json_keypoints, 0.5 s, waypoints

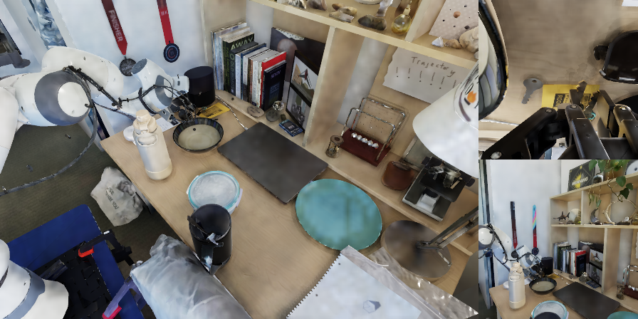R 750 417 34, 56 1 -83, -3 100 -1, 25. Camera 273 -454 744, 44 53 -72, 77 -64 0
{"arm": {"points": [682.8, 416.0, 133.1, 751.2, 395.1, 34.2, 749.7, 439.7, 33.8]}}

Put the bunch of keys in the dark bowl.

{"arm": {"points": [637.4, 385.0, 189.8, 698.0, 346.3, 93.2, 703.5, 365.4, 91.1]}}
